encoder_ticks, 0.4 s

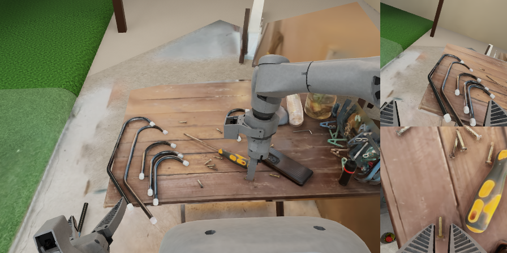R joints 25 -29 -113 -82 46 -58 48, 553 -137 27, 1 3 -100, 97 -24 0, 19. L joints 141 -18 -9 -166 -16 31 -10, 350 264 148, 92 2 -39, 15 -94 30, 119. Camera -75 39 769, 76 0 -65, -2 -100 -3
2334,1714,765,1112,2570,1391,2592,19,3656,1849,1950,154,1868,2399,1929,119

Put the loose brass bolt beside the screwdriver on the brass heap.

2323,1723,769,1120,2573,1390,2584,19,3656,1849,1950,154,1868,2399,1929,119
